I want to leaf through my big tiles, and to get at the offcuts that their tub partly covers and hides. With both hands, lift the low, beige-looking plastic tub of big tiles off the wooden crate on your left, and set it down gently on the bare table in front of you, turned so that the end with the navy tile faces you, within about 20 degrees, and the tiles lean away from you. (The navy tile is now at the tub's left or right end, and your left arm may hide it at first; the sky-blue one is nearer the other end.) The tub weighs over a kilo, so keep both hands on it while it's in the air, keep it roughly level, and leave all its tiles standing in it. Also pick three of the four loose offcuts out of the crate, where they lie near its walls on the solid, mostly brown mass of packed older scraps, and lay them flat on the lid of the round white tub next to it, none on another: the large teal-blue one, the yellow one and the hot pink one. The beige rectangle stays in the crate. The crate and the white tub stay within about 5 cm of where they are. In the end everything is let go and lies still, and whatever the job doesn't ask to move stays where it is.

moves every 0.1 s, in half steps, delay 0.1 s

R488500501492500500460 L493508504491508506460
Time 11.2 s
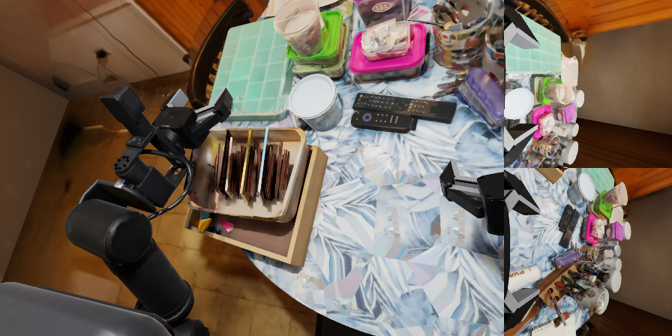C552 R522627300504559581600501495107e515621185 L420598347534529589594498465107e384626239

R476500502484500500460 L483516507483516513460
R465486509486498502460 L471512514483520515460
R487492506485500500463e605490559 L480504511490512509460
R488494501477502500476e615486581 L478508512489512511462e446472545
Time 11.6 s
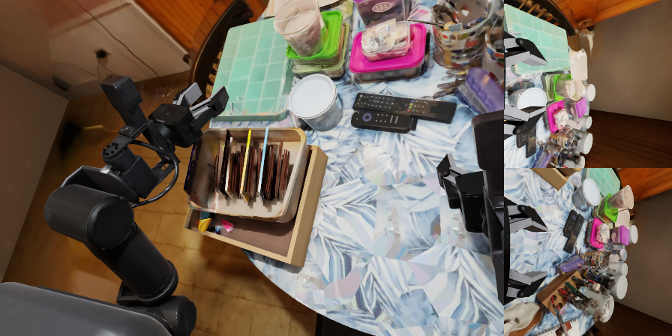C552 R517628300502564577600501496066e516623192 L419601347542540581589500454067e378624247

R477488500469502502487e628474592 L482518509483522515474e412454552
R468488496463502501500e650454599 L461518517482522519489
R459494492455502504500e699408605 L465520516482522519500
R457504487449502501500e717366616 L471520514482524517500
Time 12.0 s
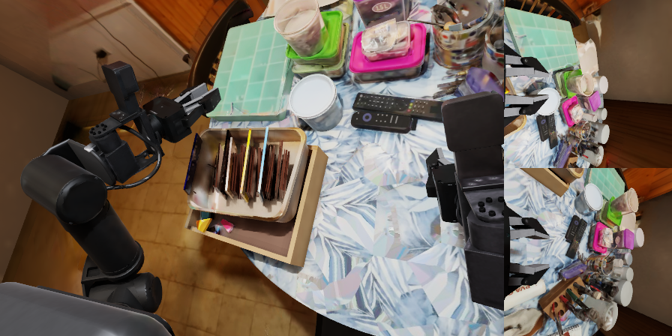C552 R509626302500571571600503497042e535618204 L414605349549555568580502440030e360613257

R460520482449502495500e686346625 L478522510482528517500
R461520485459502492500e621356623 L476524511484528519500e408398526
R451510494468500496500e562386618 L477526508484528517500e415390522
R445502502475500500500 L472528510482528517500
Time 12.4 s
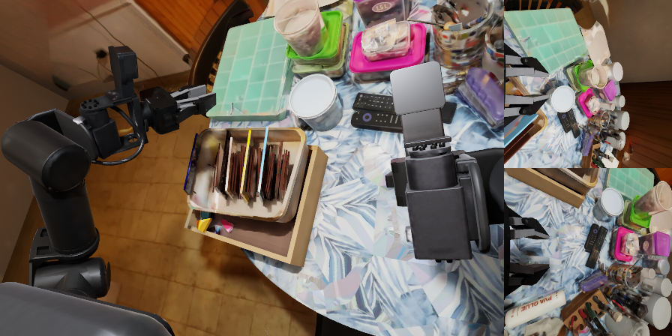C552 R498628299498589546600505494042e563595226 L410609351554568550566503425029e344596264

R437498504480500501500 L475528509484528519500
R430498502480500503500e484444595 L477526508486528518500
R457498503490500501500 L486516504492518510500
R458498505490500503500 L485516506492516510500
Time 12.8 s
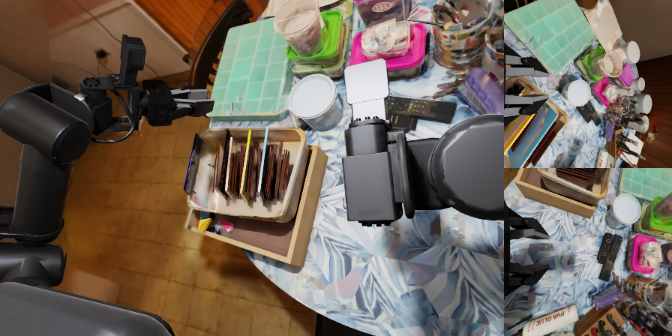C552 R485628299496595531599506492042e564583245 L406614352554578531549501413029e336580269

R440502499483504507500e470484558 L485522504487526512500
R457500501491502504500 L487516506492518508500
R457500501493500504500 L487514507492516508500
R439504497487504507500e463492547 L485520504489526511500
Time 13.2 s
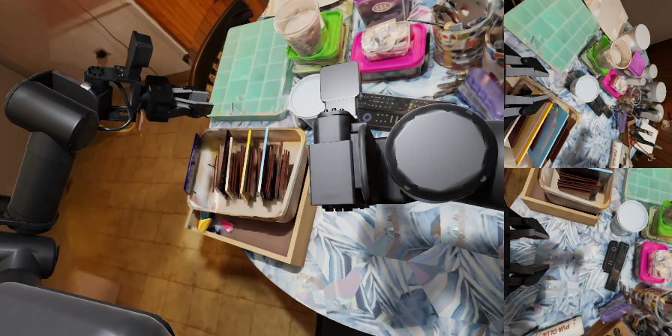C552 R476628299494597523599509490042e559580254 L403617353553583518536497407029e336575273

R452502498491502504500e475480540 L491514504492518508500
R456502499493502504500 L491516504492518508500
R439502497489504507500 L487518506490526511500
R453502496493502504500e471486532 L491516504492518508500
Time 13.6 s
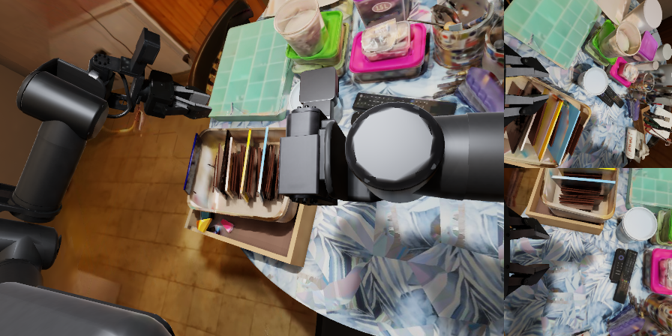C552 R467629299490598517598512486042e554579261 L401619354549587506523494403029e338573277

R455506495493502504500e473480532 L491514504492518508500
R442504499491504506500 L487520506490526511500
R453502496495502505500 L491516504494518508500
R455504495495504505500 L491514504493518506500
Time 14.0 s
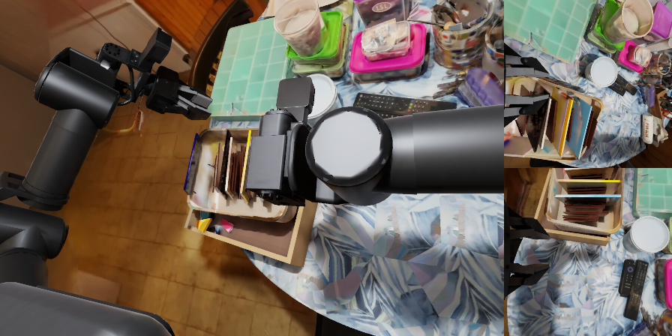C552 R455630298486598511597516483042e545578268 L398623354542590491506488401029e343573282

R447506495493506506500e466480530 L489516505492524508500
R452504492493504506500e471468532 L491516504492518508500
R468500502499502502500 L493512504493516506500
R469502500499502502500 L491512504493516506500
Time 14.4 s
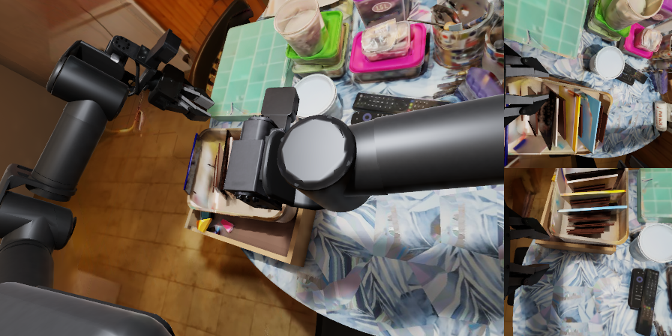C552 R446630297482598508596519479042e540576272 L397626355536592482493483402029e346573286

R470504497497502505500 L492512502493514506500e515486519
R474504496e484476517 L494510502495512503500e510482516
R481504497499502502500e486468518 L493506504499510504500
R488498503 L495506503497508505500
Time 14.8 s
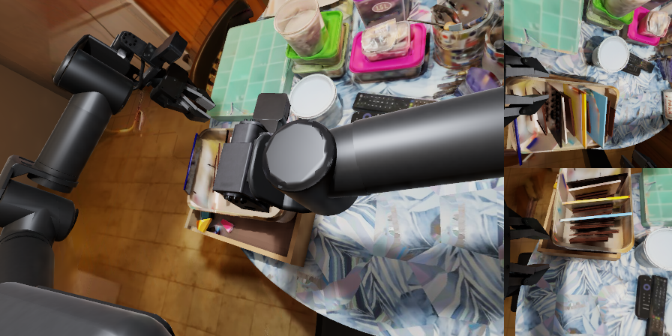C552 R440631296479598506595522477042e536575275 L395628355531592475483479404029e350572289

R489500499498502501500 L496508501495510503500
R487502497 L494508502495512503500
R485502500 L492508502497510505500e512484513
R485500498499500502500e490488509 L495508503497510505500e512482513
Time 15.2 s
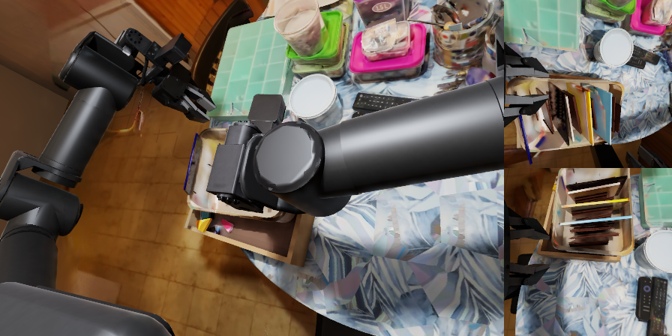C552 R438631296479598506595522476042e534572277 L394630356526592470476476406029e353571292

R489500499e494486508 L492506502497508505500
hold
hold
hold
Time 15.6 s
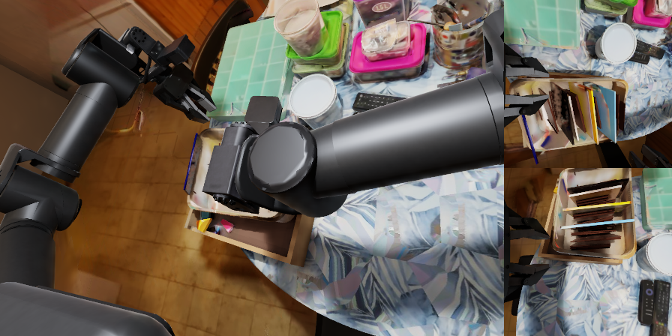C552 R436631296478597506594522476042e532571278 L393631356522592468473474407029e354569293

hold
R497522505 L498520501
R494542508 L497540503
R494560508 L496560499
R491562506 L495562497500498500500
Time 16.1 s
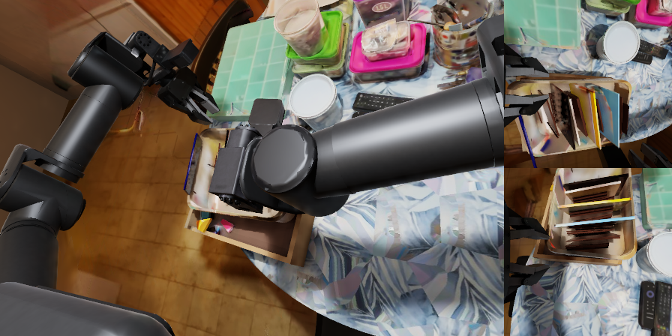C552 R435636298478597506594523476042e531572278 L393636357522592468472474407029e356571294

R495542503 L495542495
R494534502 L494534493
R493534506 L497534495e502500501
R496530501 L497530495e503498503
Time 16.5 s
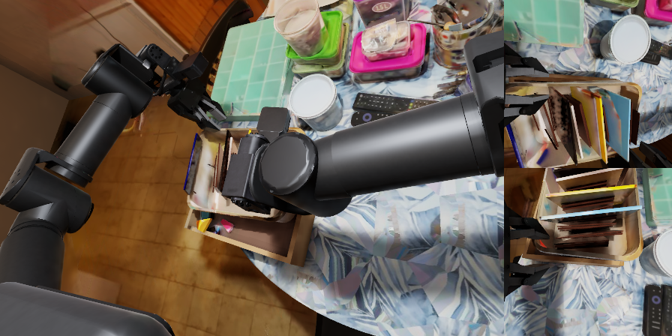C552 R434645299478597506594523476042e529576277 L392644356523592468473475407029e357574294

R498524501e496520493 L495522497
R498522499e496522493 L499520498
R498520499 L499522496
R498512499 L499516496
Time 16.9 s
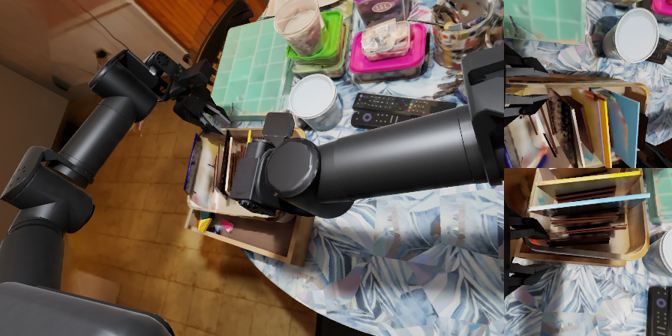C552 R433650300478597506594522476042e527579276 L392649355522592468473474407029e357574294

R498512499 L499512498
R498514499 L501512498
R499514498 L501514498
R499514498 L499516498
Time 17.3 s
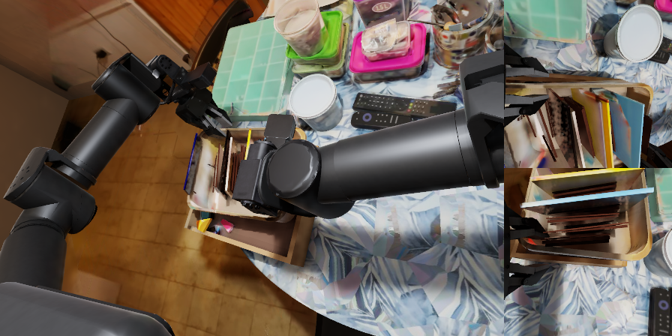C552 R433652300478597506594522476042e527580276 L392651355523592468473474407029e358575294

R499514498 L499516498
R499508498 L499510498
R499504498 L499504498e501492502
Le499492502
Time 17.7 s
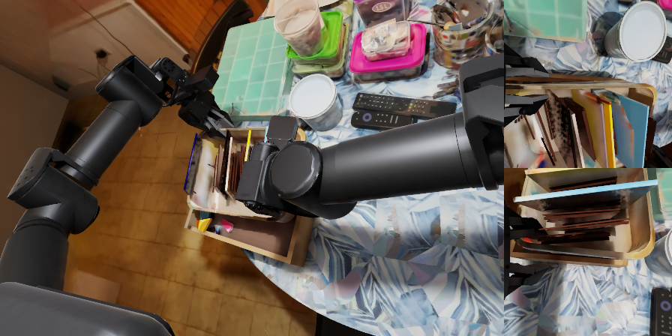C552 R433653300478597506594522476042e526580276 L392653355523592468473474407029e359576294

L496500501
R497502497
R497502497
hold
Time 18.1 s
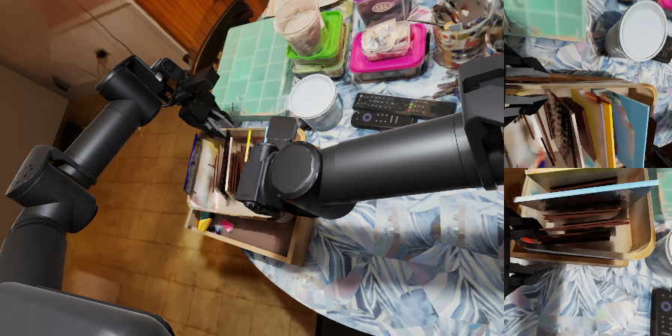C552 R433654300478597506594522476042e526581276 L392653355522592468473474407029e359575294

hold
hold
R501500498500500500460 L498500501500500500470
R501500498500500500460 L498500501499500498470
R502492499500500500471 L498492501500500500482
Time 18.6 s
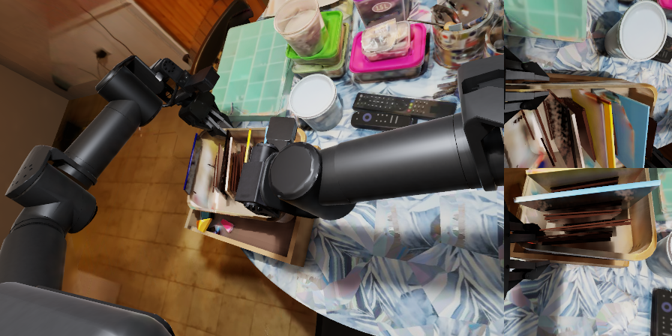C552 R433654300478597506594523476026e526581276 L392653354523592467473474407013e358575294

R503486495498500499478 L497486505502498499493
R503468495498500499478 L497470505502500499493
R502454499500500500479 L493454506502498501493
R502452501 L494448508
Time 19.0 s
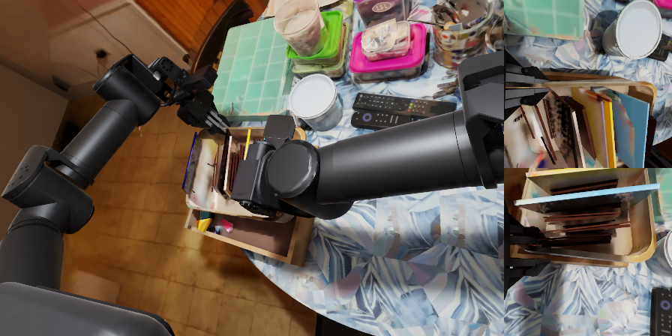C552 R433651300478597505594522475022e526580276 L392651354523591467472473408007e357574294

R502454501 L494450508
R502472499 L496468507
R502486499 L496484507
R501494498 L495494505
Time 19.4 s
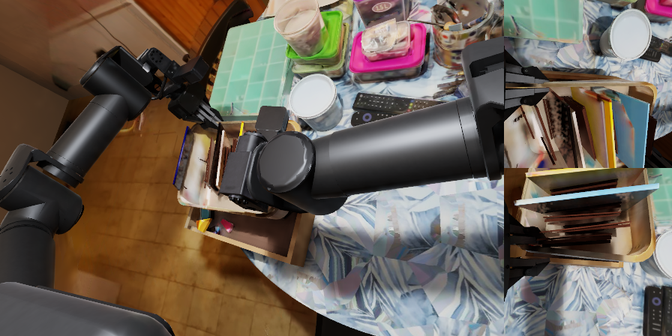C552 R433644300478597506594523475022e528577277 L392644354523592467473474407007e354571293

R502494499 L495494505
R502494499 L495494505
R502494499 L495494505
R502496499 L495494505
R502496499 L495494505
R501496498 L495494505
R501496498 L495494505
R501496498 L495494505
R501496498 L495494505
R501496498 L495494505
R529496501500488500490 L502494491500488500493
R555496504500478500490 L509494479500478500493
R570498506500472500490 L517496469502474499493
R572500508500470500490 L517496464502472499493
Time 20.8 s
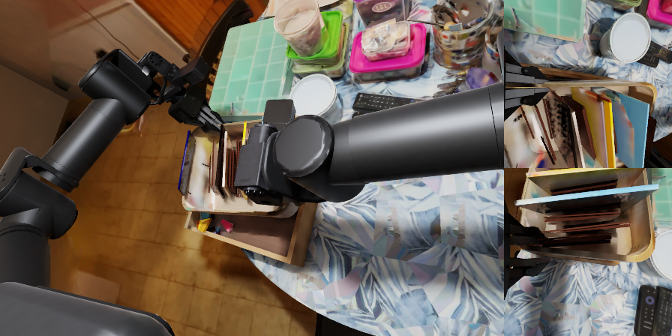C552 R440643301477597504596523485022e534574276 L394643350526592469483473405007e351570290

R560498507499476498490 L515494471502478499493
R558498509499476498490e533490485 L517494469502476499493
R567500511500472500490e533492483 L520496459502470499493
R556500510498478501490 L516496467502478501493
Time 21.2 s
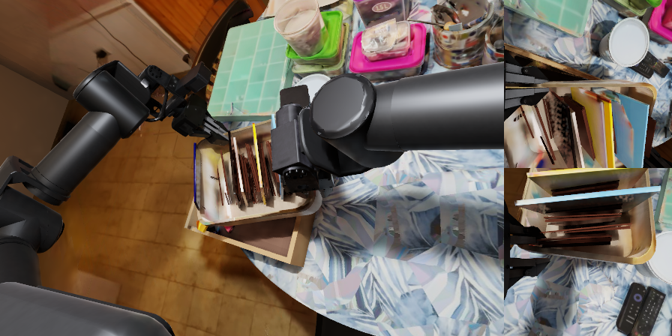C552 R453643303478597499597522505022e541570273 L398643343532592475501473404007e344569285

R557496514500478500490 L519494464500476500493
R569496519502472499490 L526494456500468500493
R554498517500478500490 L519494464502478499494
R550498518500478500490 L521494461502478499494
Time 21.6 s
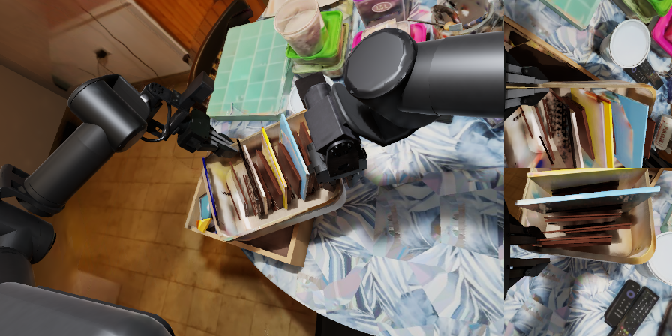C552 R464643305478597494595523523022e546567272 L403643334536592482520473406007e340569281

R561500521502470499490 L528496451500470500494
R548498516501478498490 L523494463500480500494
R544494517499480498490 L523494463502480499494
R554496523502472499490e493500504 L530496451500470500493
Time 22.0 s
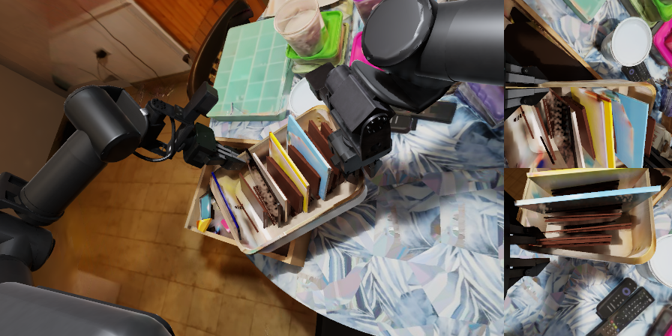C552 R473644307479597491590523538022e546564272 L408643326538592487533473410007e338571278

R544496519502478499490e495502503 L527496460500478500494
R538496517500480500490 L525498460500478500493
R544498517500474500490 L534500448500472500493
R537498515500478500490 L529500455498478501494
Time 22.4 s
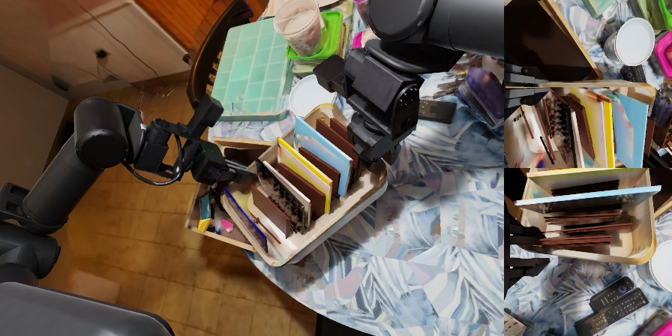C552 R483644310481597487580523556022e544564273 L416643316540592497553474419007e336575274

R533498514500480500490e497484505 L531500454498478501494
R538496517500476500490e502470506 L538500447500474500494e487498481
R537492515501476498490 L537500445498478499494e487496483
R532494510501476498490 L537502445498478499494
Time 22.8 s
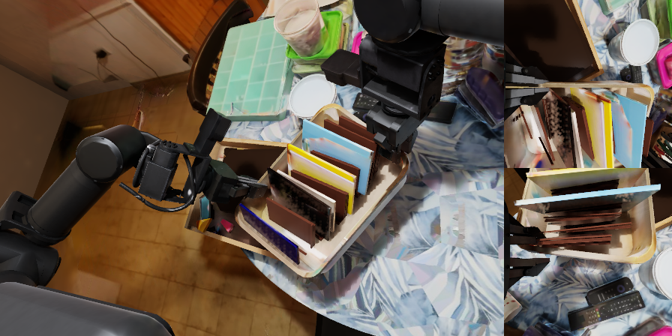C552 R490644313483597484569523569022e543561274 L423642307539592505567475430006e335577270

R532496512502474499490 L544502441498476499494
R532496510500476500490e505444503 L542502441498478499494
R529498509499476498490e501444504 L544504441496478499494
R532498510501474498490 L552504439498476499494
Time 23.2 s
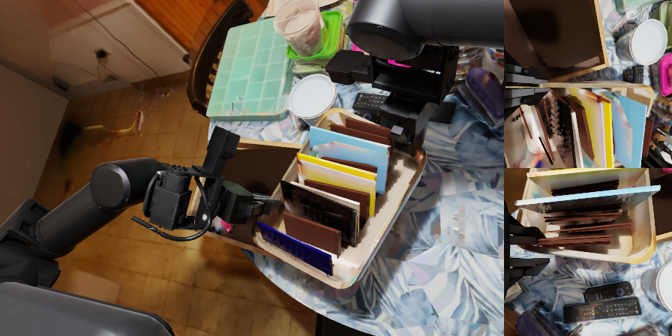C552 R496644316486597481555523580022e544554275 L430643297537592512579475443006e334579267

R527502509501474498490 L550506439498478499494
R524510506500476500490 L552514439495480497494
R522516506500476500490 L553520441497480497494
R519518503500478500490 L549520442495482497494
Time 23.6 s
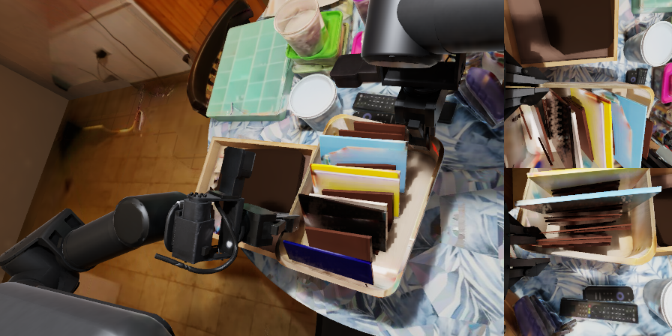C552 R501646318491597480540522589022e544550275 L440645288534592519588476459006e338589265

R515534502500484500490 L541536452495486497494
R511550503500486500490 L537552459497488497494
R506544500498490501490 L526546466496492499494
R503550497 L514548476
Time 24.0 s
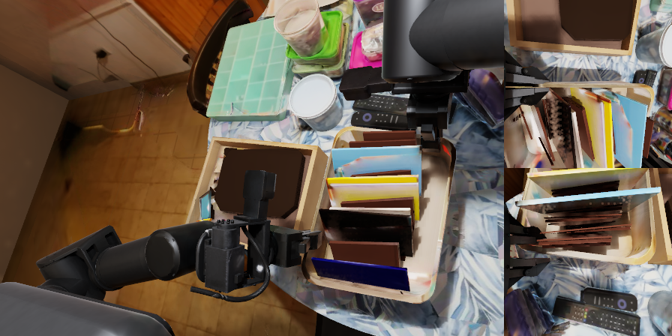C552 R504653318493597479529522593022e544552275 L447653281533592523592475469006e344600261

R499554502 L507554488
R498550499 L505550486
R500538500 L505538488
R499532502 L506532490
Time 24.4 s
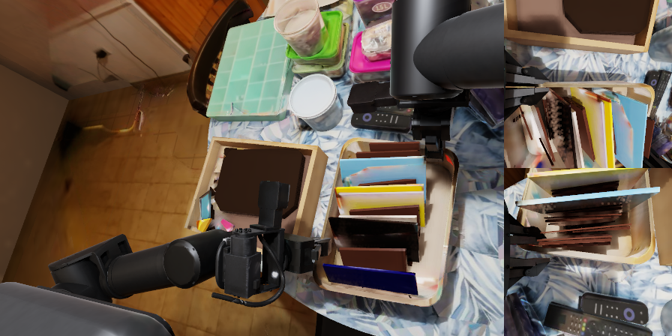C552 R505663318494597478528523593022e542558276 L448663280532592523592475470006e346603258

R499528502 L506528490
R499518502 L506518490
R499514502e499518498 L506514490
R499512504e499518496 L506514492
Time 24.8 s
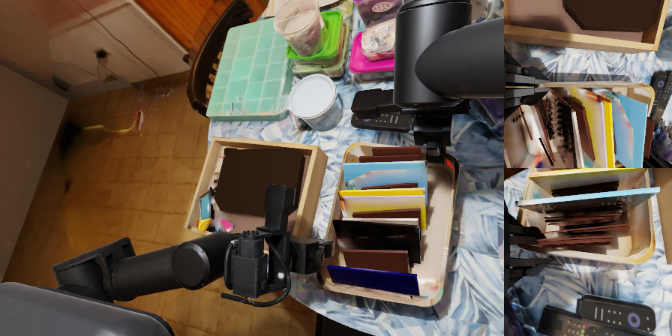C552 R505668318494597478528523593022e540561276 L448668280532592523592475470006e347604257

R499512502 L506512490
R499504502 L506506492
R499504504 L506506492
R499508504 L506508492
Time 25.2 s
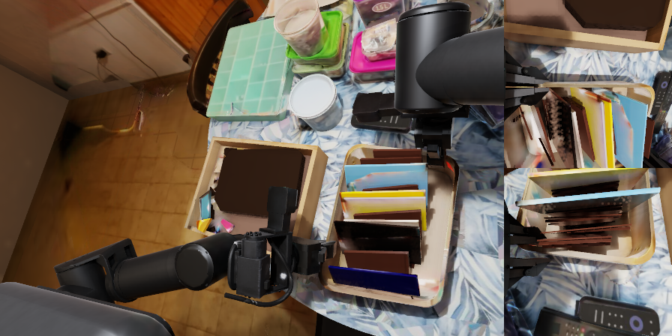C552 R505671317494597478528523593022e540564276 L448670280532592522592475470006e347604257

R497510503 L506512490
R499510502 L504510491
R499506502 L502506491
R498506501 L502506491
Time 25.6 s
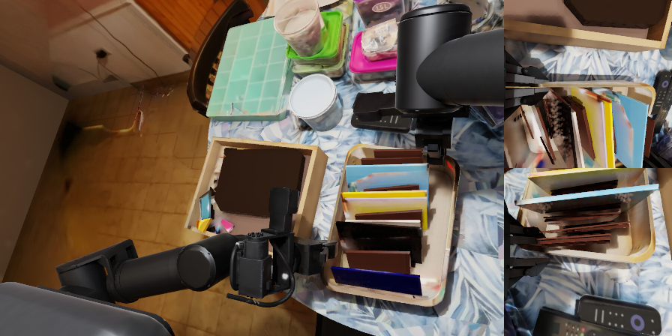C552 R505672318493597478529523593021e540565276 L448671280533592523592475469006e347605257

R498506501 L502506491
R498506501 L502506491
R498506501 L502506491
R498506501 L502506491
R498506501 L502506491
R498506501 L502506491
R498506501 L502506491
R498506501 L502506491
R498506501 L502506491
R498506501 L502506491
R498506501 L502506491
R498506501502498499514 L502506491498500499523
R498506501502498499512 L502506491498500499523
R498506501500498500510 L502504491498500499518
L503502495498500499505
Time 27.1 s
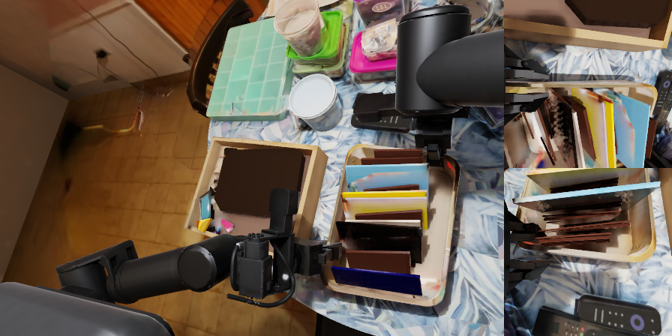C552 R505672318494597478528522593030e540565276 L448671280533592522592474470023e347605256

L501502496
L501502496
L501500496
R499494498 L498476499
R500486500 L496452499
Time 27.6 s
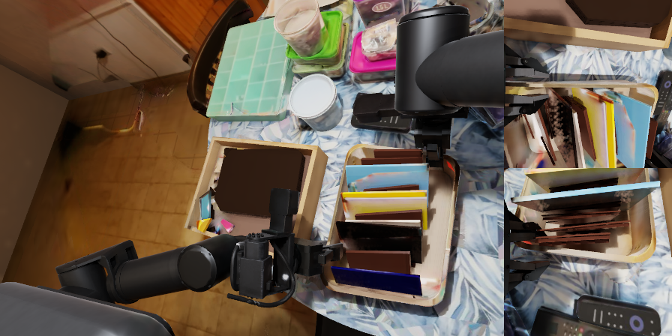C552 R504672318494597478528523593032e539565276 L448671279533592521592474470028e347604257

R502480501 L495434505
R505480503 L493428506
R505484503 L493442506
R503482503 L476452511502504501500
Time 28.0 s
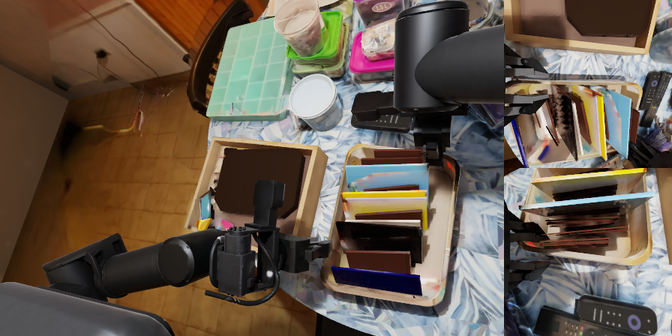C552 R505670318494597478527523593032e540563276 L446659280533592521592474470028e343600259

R503480503 L457454511501506504500
R503482503 L458460515
R503480505 L453480517501506504500
R503478505 L440496516502508506500
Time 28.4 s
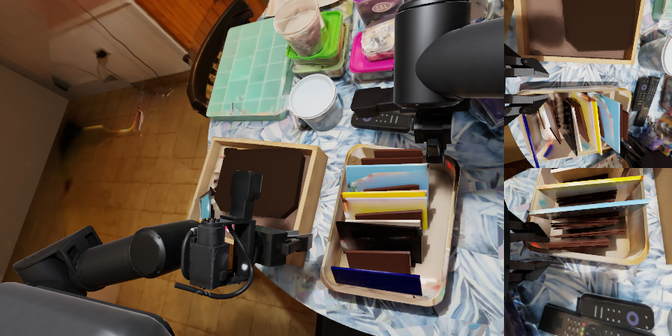C552 R505667318494597478527523593032e541561276 L438651282532593520591476467028e337591260

R504476507 L431502520502506508500
R506476507 L430504516500508508500
R506474507 L428504519502508508500
R507474504 L428504519502508508500
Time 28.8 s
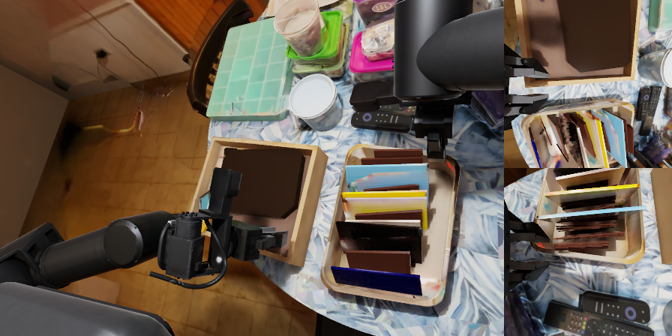C552 R506663319494597478527523593032e542559275 L425651286529594520590481462028e329578259

R511474501 L430504516500508508500
R515474500 L428504519500506508500
R516474500 L429504521502506508500
R520474497 L428506519502508508500
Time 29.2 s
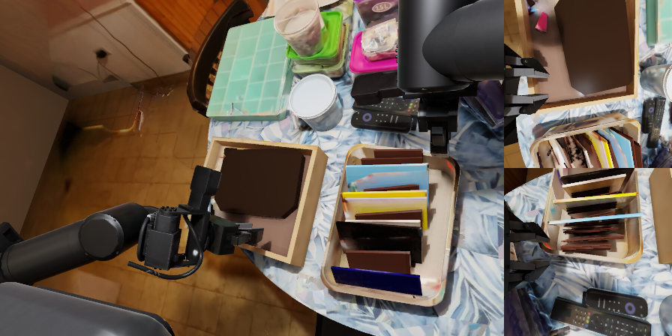C552 R508658319494597478527523593032e544555274 L410652289525595519589485456028e325564256

R523472494 L430506516500508508500
R525472493 L430504518500506508500
R525474493 L430504518500506508500
R523476494e526490481 L428504517500508508500
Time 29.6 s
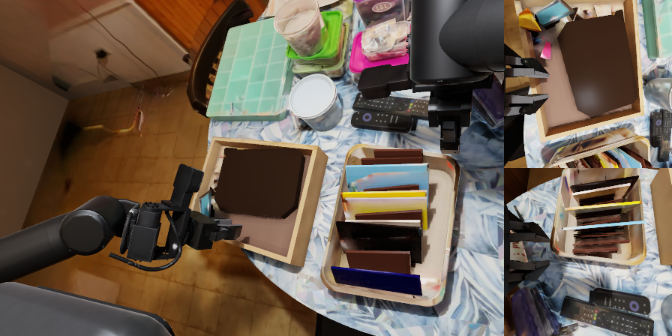C552 R511654318493597478527523593032e548552272 L398653292521596518587490452028e323555254

R523476494e524492481 L430504518500508506500
R515480494 L428506517500506506500
R514482496 L431506514500506508500
R514484496 L442506509500506506500e504468499
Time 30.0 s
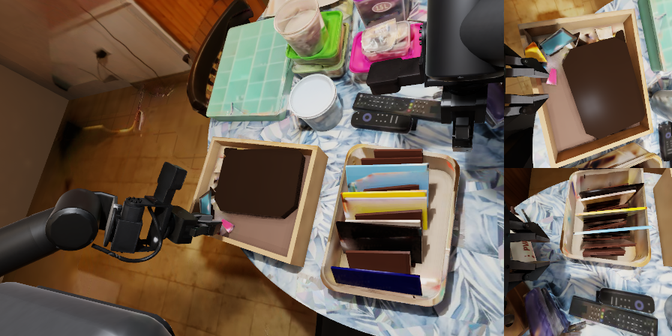C552 R515650316494597478527523593032e552550269 L382654297517597518584495446028e322546251

R512488497 L458506507499504504500e503474503
R510490499 L464504505
R508492500 L472504503499502502500
R508492498 L476504502499502504500
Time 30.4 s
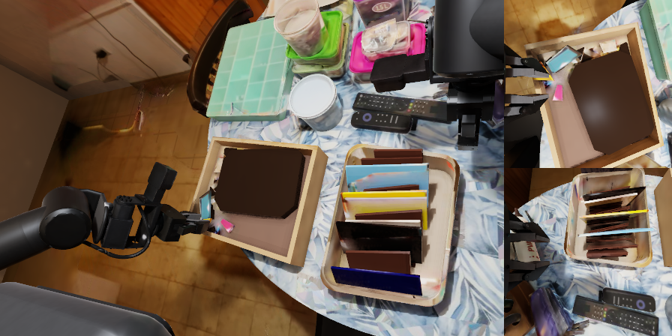C552 R517648315494597478527523593032e554549268 L373654299515597518583498444028e322541251

R506494498 L481504499
R506494500 L485504500498502501500
R504494501 L485504500
R504494501 L489504497498502501500
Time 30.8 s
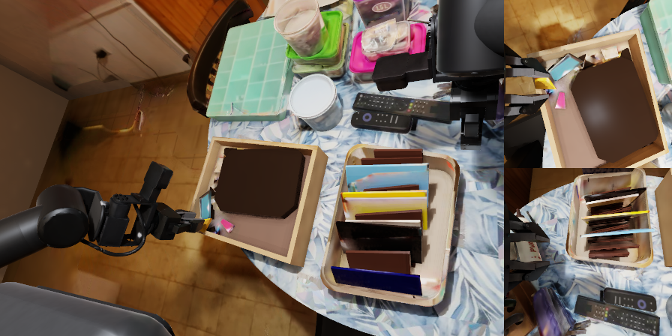C552 R518647315494597478527523593032e554548267 L369655300513598518582499442028e323539250

R504496499 L487504497
R504496499 L489504497
R504496501 L491504496499500502500
R502496501 L497504495
